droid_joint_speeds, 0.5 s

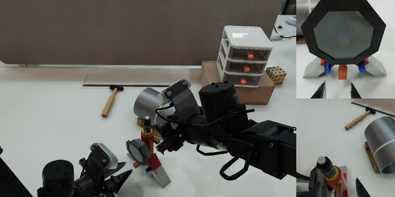R joints 34 82 59 -5 -6 -6, 360 -37 200, 66 57 -49, 66 -75 1, 40. L joints -27 107 23 70 20 6, 329 64 59, 65 -72 -25, -74 -67 1, 28. Camera -43 1 606, 77 0 -63, 0 -100 0

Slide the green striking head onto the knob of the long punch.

[-0.78, 0.28, -0.01, 0.09, -0.78, -0.52, 0.53, 0.71, -0.17, 0.34, -0.39, 1.23, 0.11, 0.68]
